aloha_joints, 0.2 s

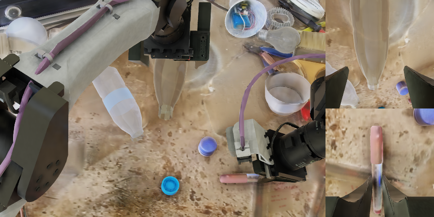R joints -18 96 54 -58 -28 -112, 242 -256 18, -1 50 -87, 100 1 0, 14. L joints -36 135 126 -53 -2 -29, 438 -97 97, 42 -24 -88, -16 -97 20, 86. Camera -12 8 703, 49 -12 -86, -6 -99 10
[-0.622, 2.350, 2.204, -0.926, -0.042, -0.501, 0.99, -0.321, 1.681, 0.938, -1.016, -0.495, -1.946, 0.16]

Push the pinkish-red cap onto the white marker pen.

[-0.622, 2.350, 2.205, -0.926, -0.042, -0.501, 1.00, -0.325, 1.688, 0.940, -1.026, -0.488, -1.948, 0.52]
